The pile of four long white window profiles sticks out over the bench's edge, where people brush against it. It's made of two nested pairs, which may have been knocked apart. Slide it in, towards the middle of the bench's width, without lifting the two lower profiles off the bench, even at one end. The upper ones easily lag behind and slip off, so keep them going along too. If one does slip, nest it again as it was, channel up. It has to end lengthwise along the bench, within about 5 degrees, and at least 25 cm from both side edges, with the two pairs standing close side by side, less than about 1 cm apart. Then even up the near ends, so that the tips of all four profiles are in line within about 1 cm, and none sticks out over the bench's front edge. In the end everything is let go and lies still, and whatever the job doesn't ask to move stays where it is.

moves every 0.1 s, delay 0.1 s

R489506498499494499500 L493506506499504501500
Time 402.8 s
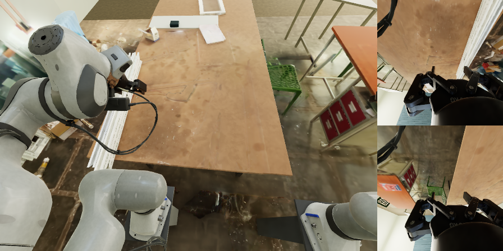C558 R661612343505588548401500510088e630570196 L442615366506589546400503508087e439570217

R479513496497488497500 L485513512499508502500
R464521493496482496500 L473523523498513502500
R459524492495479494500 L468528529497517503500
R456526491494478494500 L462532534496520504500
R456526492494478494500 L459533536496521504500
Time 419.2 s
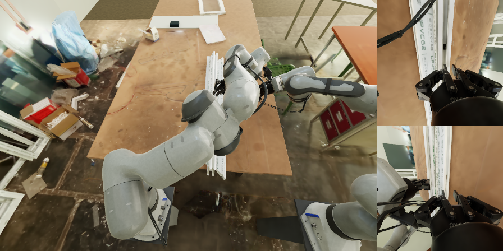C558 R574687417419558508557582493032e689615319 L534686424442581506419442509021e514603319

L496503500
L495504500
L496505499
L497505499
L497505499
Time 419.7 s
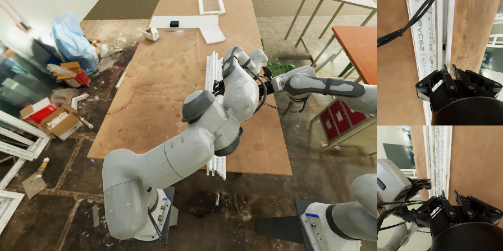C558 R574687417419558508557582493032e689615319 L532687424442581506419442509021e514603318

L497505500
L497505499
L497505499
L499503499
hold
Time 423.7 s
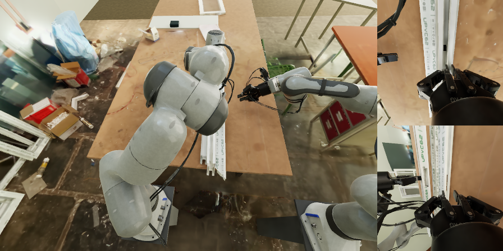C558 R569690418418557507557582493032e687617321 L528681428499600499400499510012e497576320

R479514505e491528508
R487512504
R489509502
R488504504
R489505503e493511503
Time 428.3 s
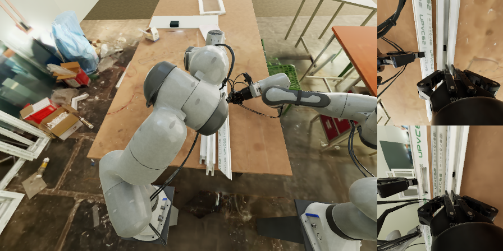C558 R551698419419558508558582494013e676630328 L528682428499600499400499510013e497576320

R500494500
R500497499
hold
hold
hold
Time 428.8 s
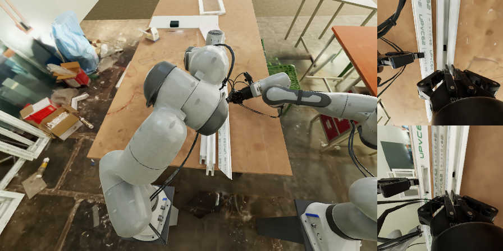C558 R551697420419557508557582494013e675628329 L528682428499600499400499510013e497576320

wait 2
R499492501499501492490 L489500502
R498485501498501485490 L477500504
R496481502498500482490 L465500505
R495484503498500485490 L464499505
R501497504499501489490 L473499503
R501496504499501489490 L473500504
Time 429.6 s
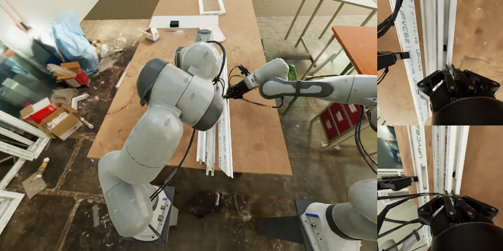C558 R549690420434575506574566492013e667610331 L514682431499600499400499509013e493574321

R498490503499500487490 L470500504
R497489504499500488490 L470500504
R496490505500500488490 L470499504
R498496504499501487490 L471500504e486493504
R498496505499501488490 L471501504e486493504
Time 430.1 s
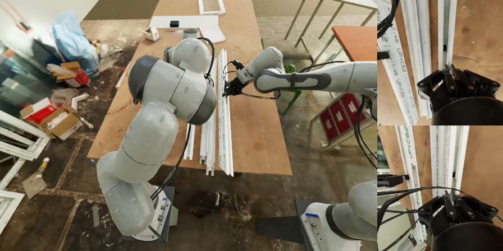C558 R548685420451587504586550491013e657600331 L499682434499600499400499509013e489572323

R492491507499500488490 L470500504
R492494506499500486490 L470499505
R494496507499501488490 L475500503
R487495508500501487490 L476500503
R488498508499500484490 L479499503
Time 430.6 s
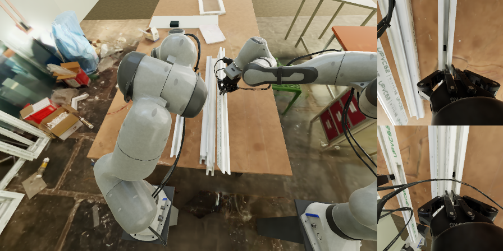C558 R543682421470596502595530490013e640596332 L483682436499600499400499509013e483570326

R484498509499500481490 L480500503
R478495509499501483490 L484500503
R490500509499501489490 L494500501
R496504510499501493490
R498504508500500495490
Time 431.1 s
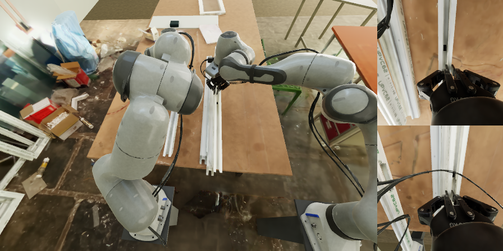C558 R535681422495600499599505490013e615602331 L476682438499600499400499509013e481570328

R494502506500500495490
R492500504501500497490
R499501505
R502503505
R498504504
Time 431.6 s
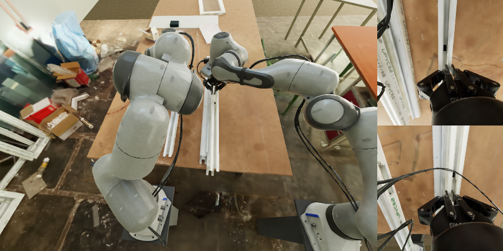C558 R532683424499600499599501489013e606610329 L476682438499600499400499510013e481570327

R495504503
R497502503
R501500503
R504499503e495504498
R504499503
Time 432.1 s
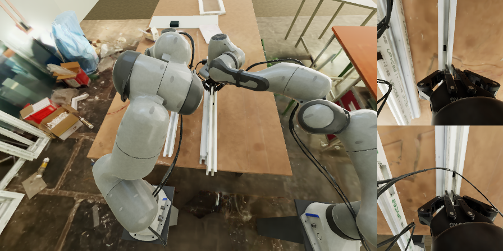C558 R530684424499600499599501490013e602613328 L476682438499600499400499510013e481570327

R503500502e495503498
R502500502
R502499502e495503498
R501498502
hold
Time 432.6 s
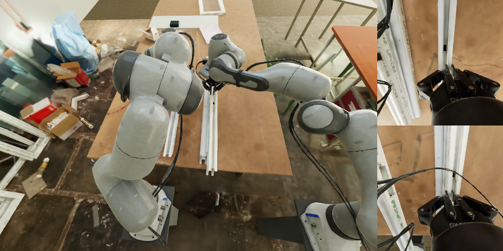C558 R530684424500600499599500489013e602614328 L476682438499600499400499510013e481570327

hold
hold
hold
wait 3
R501503499
R502506499
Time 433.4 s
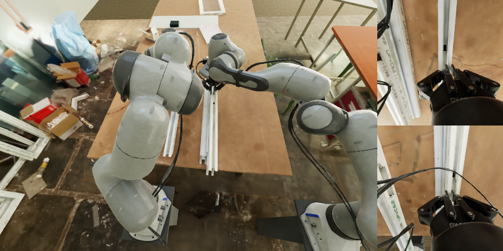C558 R531684425500600500599500490013e602614328 L476682438499600499400499510013e481570327

R503506499
R502504500
R501504499
R499504499
R499506499
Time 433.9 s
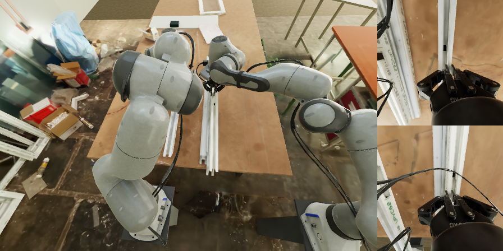C558 R531688424500600499599500490013e604614329 L476682438499600499400499510013e481570327

R499506500
R498506500
R498506501
R499505501
R500506500
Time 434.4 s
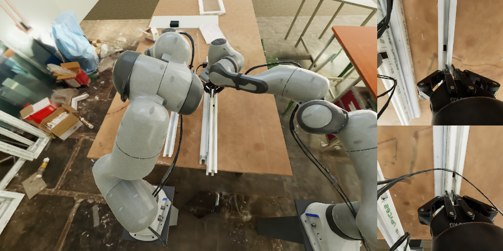C558 R531690425500600500599500489013e603615329 L476682438499600499400499510013e481570327

R500504500
R500504500
R500504500
R500504500
R500504500
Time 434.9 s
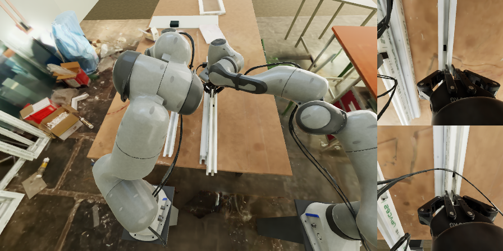C558 R531690425500600500599500489013e602616328 L476682438499600499400499510013e481570327

R500504500
R500504500
R500504500
R499500500
R497496499
R498496499
R498497499
R499497500500501500514e496502498
R499497500500501500509
R499497500500500500509
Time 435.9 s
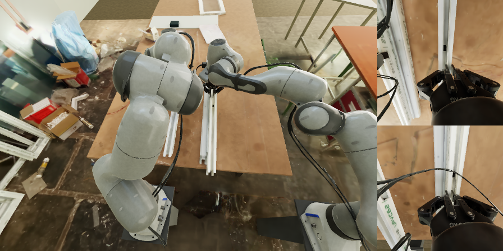C558 R530690425500600500599500489016e602616328 L476682438499600499400499510013e481570327

hold
R500492500
R500483500
R501480491500500500512
R501488488499500500512
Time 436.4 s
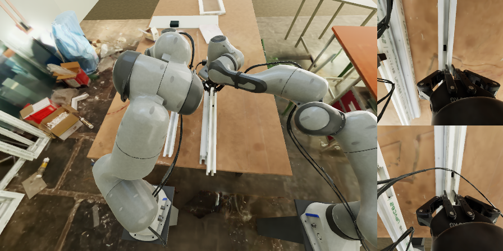C558 R530685424500600500599500489023e602614328 L476682438499600499400499510013e481570327

R504494482499500500509
R505493476
R503489464
R505487463
R506491466
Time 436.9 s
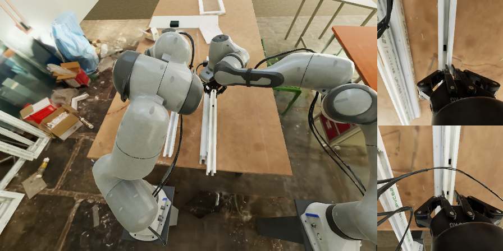C558 R531679411501600500599499489034e616596328 L476682438499600499400499510013e481570327

R504494466
R504492463e517465486
R504493477e509475489
R502496477501501500500
R499501471502501500500
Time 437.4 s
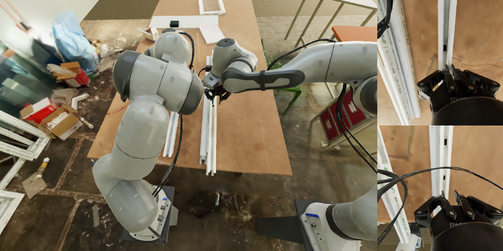C558 R533675398500600500599499489034e624582324 L476682438499600499400499510013e481570327

R499500461503500500500
R502496476
R500499479502500500500
R497503473502501500500
R496503461504500500500
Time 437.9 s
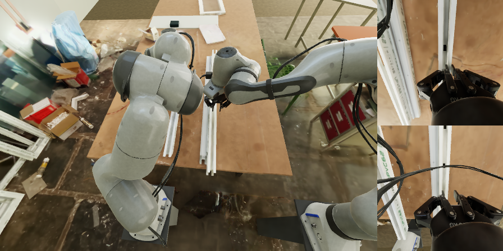C558 R531675384501600503599500489034e628574319 L476682438499600499400499510013e481570327

R500499476503500499500
R501500479502501500500 L506500499
R498502475502501500500 L513501499
R496502461504500500500 L518501499
R499499476503500499500e496483481 L511501501
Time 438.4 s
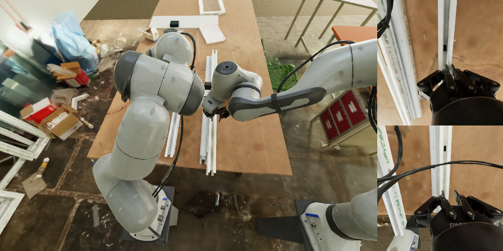C558 R529676368501600508599500489034e628567312 L479682437500600499400500510013e482570327

R500500480502500500500e497486483 L512501502
R499502475502500500500 L518502501
R497503461504500500500 L528502500
R499500475503501500500 L517502500
R499500480502501500500 L513502501
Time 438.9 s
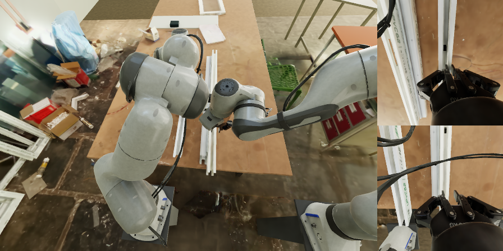C558 R528676353502599514599500489034e626559303 L489682437499600499401500510013e485571326

R498503476502500500500 L516501501
R496503462504500500500 L527501501
R499499476503501499500 L518502500
R499499479502501500500 L513503501
R498502475502500500500 L516502501
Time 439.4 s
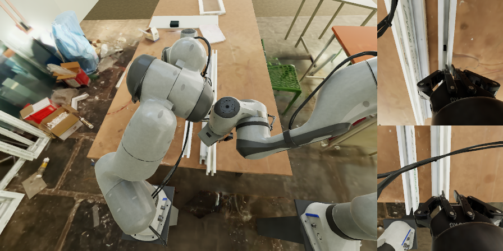C558 R526676340502598518599500489034e623554294 L498683437499600499400499510013e488573326

R497503462504500500500 L527501500
R499499476503501499500 L519502500e502502501
R499499480502501500500 L513502501e500502502
R498502476502500500500 L513501502
R497503463503500500500 L524500500
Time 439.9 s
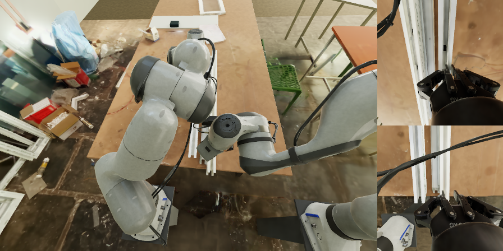C558 R525677327503598522599500489034e622552288 L507683436500600499400500510013e489575326

R498500476503501499500 L518502499
R499500480502501500500e495495482 L510503501
R498502475502500500500e494496483 L507501502
R497502463504500500500 L515501501
R499499476503501499500 L512502500
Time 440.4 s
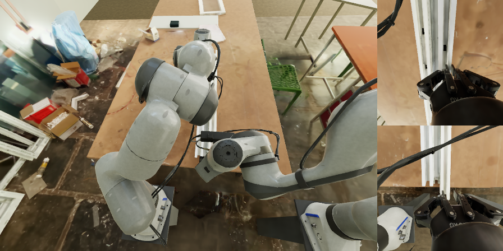C558 R523678312503596527599500489034e619549281 L515683436500600499400500510013e491576326

R499502481502501499500 L507503501
R497507476502501500500 L505501501
R495508467504500500500 L509500501
R495516476503500500500 L506501500
R493525488 L501502501
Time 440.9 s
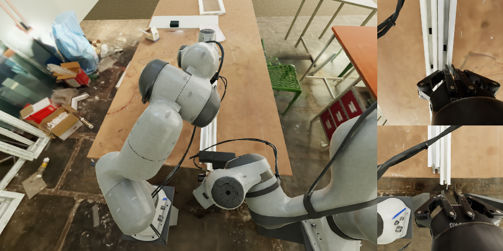C558 R521680297503594533599500489034e615550277 L520684436500600499400500510013e493578326

R492536496 L499501501
R491535502
R494518503
R495516501
R495517502
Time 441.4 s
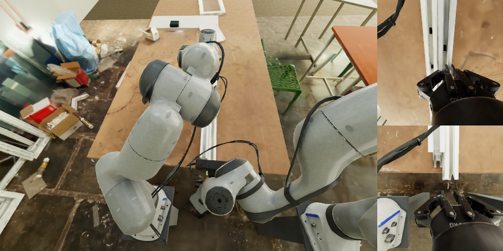C558 R518693295503595532599500489034e607558290 L520684436499600499400500510013e493578326

R495523501
R496515502
R497508503
R498508500
R498512500
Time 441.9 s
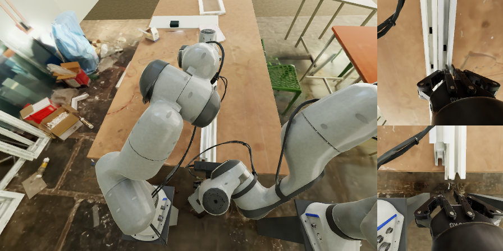C558 R516701296503595532599500489034e602562294 L520684436499600499400499510013e493578326

R497511501
R497508502
R498507501
R498507500
R498508501
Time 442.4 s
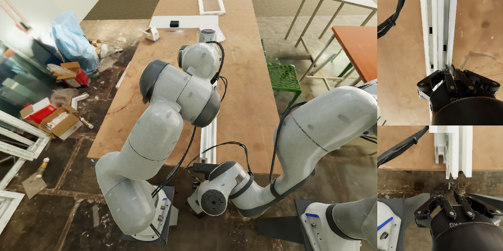C558 R515705296503595532599500489034e600565296 L520684436499600499400499510013e493578326

R499505501
R499502501e496500496
Re497499495
hold
hold
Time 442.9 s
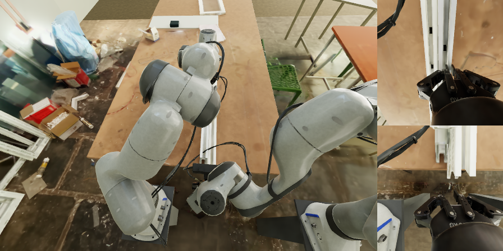C558 R514707296503595532599500489034e598566296 L520684436499600499400499510013e493578326

hold
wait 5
L501503499
L502506498
L502506499501501500490
L502505499
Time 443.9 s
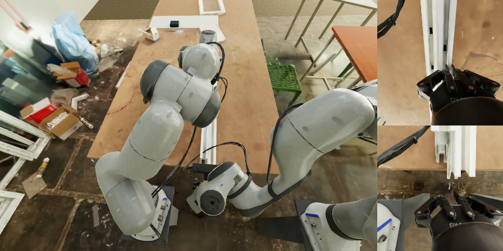C558 R515707296504595532599500489034e598566296 L520685436499600499400499510013e493579326

L502505498
L501504498
L501505500
L500506500
L501507500
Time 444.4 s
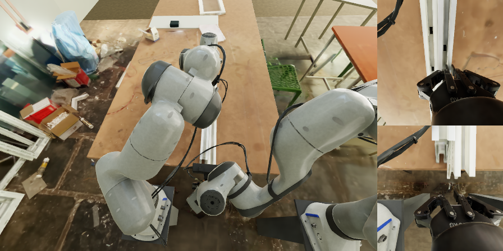C558 R515707296504595532599500489034e598566296 L521688435499600500401499510013e494579326

L501507500
L500506500
L500506500
L500506500
L500500500
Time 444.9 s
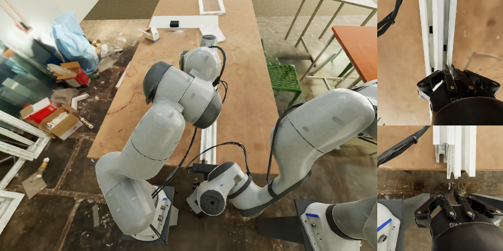C558 R515707296504595532599500489034e598566296 L521690435499600500401499510013e494580327

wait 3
R500502506501500499500 L499501500500500500514
R500504512 L499501500500500500508
R498506516 L499501500500500500508
R497507516 L499502499
R498505515 L500488498
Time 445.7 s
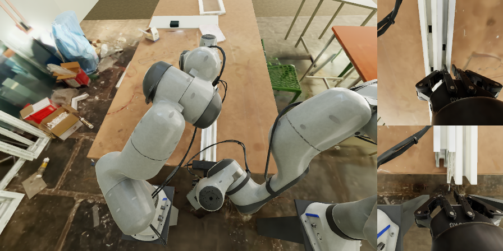C558 R515708301505594533599499489034e598567297 L521689436499600500401499510020e494579326

R499503515 L499474499
R500501512 L488467495500500500540
R500501511 L476473491499500501540
R500501508 L476487491500500501540
R500501508 L476490491500500501540
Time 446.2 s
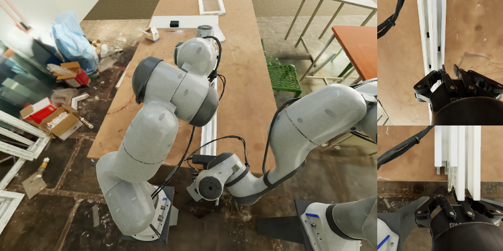C558 R515709307505594533599499489034e599568299 L515678434500600499401500510036e490572323

R500501508 L473490490500500501540
R499501510 L465488488500500500537
R500501513 L465487489500500500529
R500501514 L468489488500500500520
R501502514 L469490488501500501511e480482489
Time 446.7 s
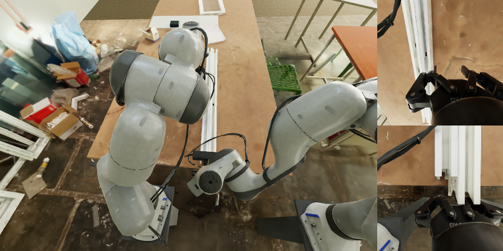C558 R515709311504594533599499489034e600568300 L500672429500600499401500510081e483564318

R501501511 L481494493
R500501512 L480492492
R500500513 L476492492
R500500517 L466489488
R500500517 L465486488
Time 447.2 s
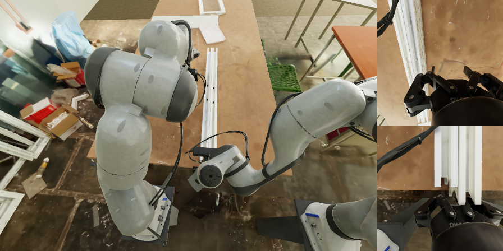C558 R516709317504594533599499489034e601568302 L485666424499600500401499510088e474557313

R500501516 L467488488
R500501515 L469490489
R500500515 L471490489
R501500514 L475491491
R500500512 L480493493
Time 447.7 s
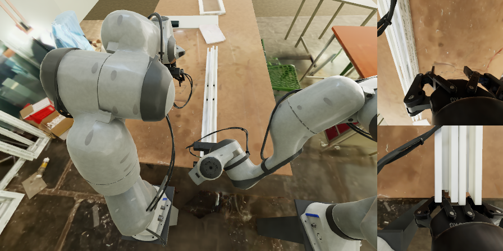C558 R517709322504594533599499489034e602569303 L471661419499600500401499510088e465551307

R500501509 L484495495
R500501508 L487496496
R500500508 L490496496
R500500508 L494498497
R500500510 L497499498
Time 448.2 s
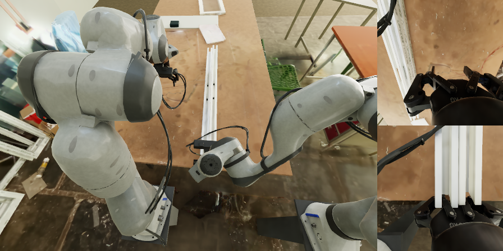C558 R517709324504594533599499489034e602569304 L464658417499600500401499510088e460549305

R501500512
R501500514
R501500514
R501500515e499501501
R500500512
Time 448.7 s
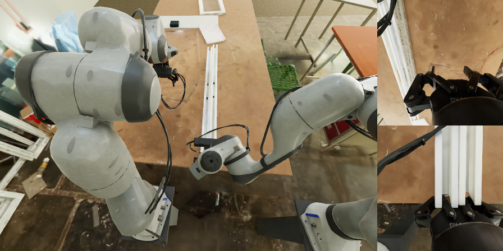C558 R517709327504595532599500489034e603569304 L464658417499600500401499510087e460549304

R500500509
R500499507
R500499507
R500499507
R500499507
R500499507
R500499507
R500499507
R499496492
R497493478
R497481466
R498472466
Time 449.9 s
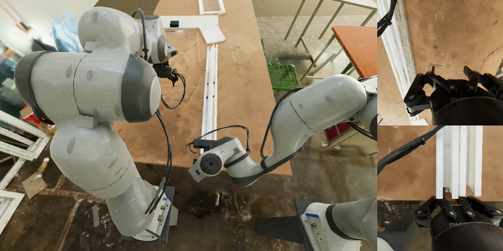C558 R516707322504594533599500489034e603567301 L464658416499600500401499510087e459549304

R499457475501501500540
R500452477500501499540
R502469487500500499540
R502491496499500499540
R502507502498500500533
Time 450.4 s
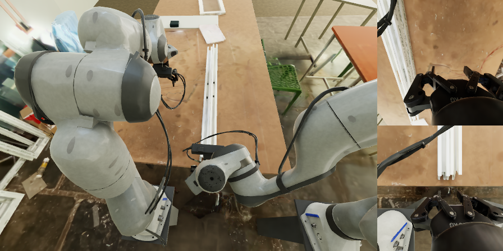C558 R515689310505594534599499488059e607557289 L464658416499600500401499510087e459549304

R499504503499500500525
R499499500501500500516
R499500499501500500507
hold
hold
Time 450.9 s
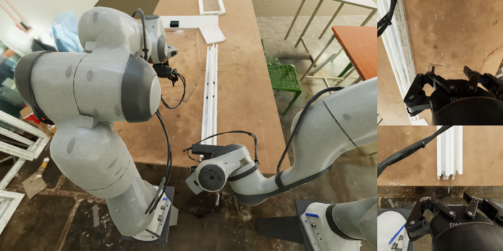C558 R515690310505594534599499488088e607557290 L464658416499600500401499510087e459549304

hold
hold
hold
hold
hold
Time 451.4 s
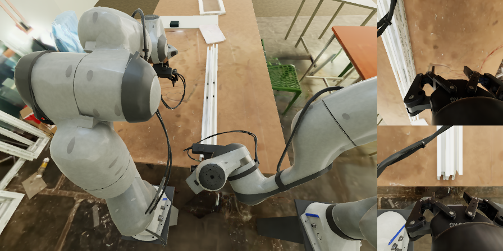C558 R515690311504594534599499488088e607557290 L464658416499600500401499510087e459549304

hold
hold
hold
hold
hold
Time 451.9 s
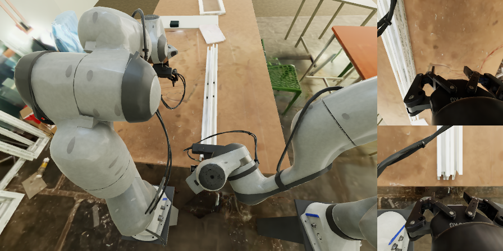C558 R515690311504594534599500488088e607558290 L464658416499600500401499510087e459549304

hold
hold
hold
hold
